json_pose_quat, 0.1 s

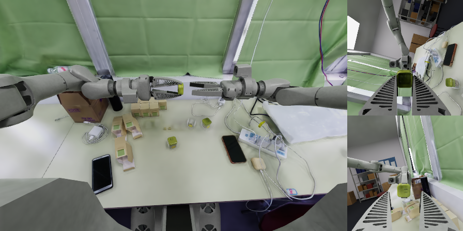R 349 -63 275, 1 100 0, 97 -1 -25, 76. L 346 2 274, 0 -100 0, -25 0 -97, 38. Base. Head 0 48. Camera -114 25 619, 67 -1 -74, 0 -100 1
{"right": {"position": [0.349, -0.063, 0.275], "rotation": [0.559, -0.561, -0.429, -0.435], "gripper": 0.076}, "left": {"position": [0.346, 0.002, 0.274], "rotation": [0.090, 0.091, -0.700, 0.703], "gripper": 0.038}, "base": [0.000, 0.000, 0.000], "head": [0.000, 0.835]}

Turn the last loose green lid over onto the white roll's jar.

{"right": {"position": [0.349, -0.045, 0.277], "rotation": [0.558, -0.561, -0.429, -0.436], "gripper": 0.078}, "left": {"position": [0.342, 0.002, 0.269], "rotation": [0.097, 0.095, -0.699, 0.702], "gripper": 0.033}, "base": [0.000, 0.000, 0.001], "head": [0.000, 0.833]}
